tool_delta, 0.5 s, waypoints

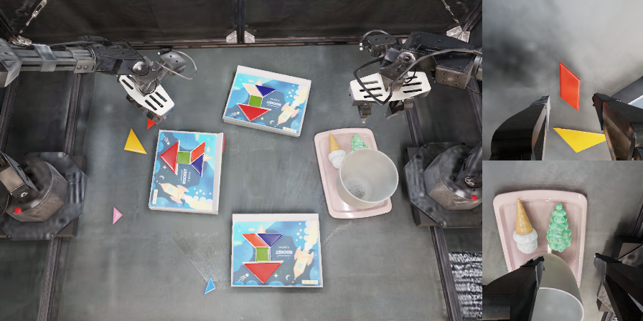R 294 774 414, 2 100 -2, 99 -2 12, 45. L -218 889 475, 0 100 -1, 74 0 -68, 41. Camera 918, 0 93 37, 100 0 0

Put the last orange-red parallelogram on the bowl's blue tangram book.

R500500500500500500501 L500500518500499503501
